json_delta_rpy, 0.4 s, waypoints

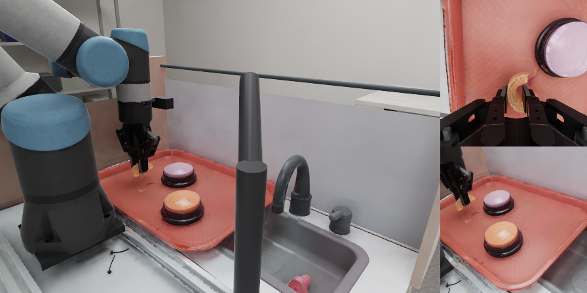R 196 93 112, -5 -2 -100, 17 -99 2, 20. Camera -123 -502 404, 66 66 -36, 71 -71 0

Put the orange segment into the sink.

{"arm": {"position": {"x": 1.1, "y": -16.5, "z": 17.4}, "rotation": {"roll": 0.4, "pitch": -0.7, "yaw": 0.1}, "grip": 0.01}}
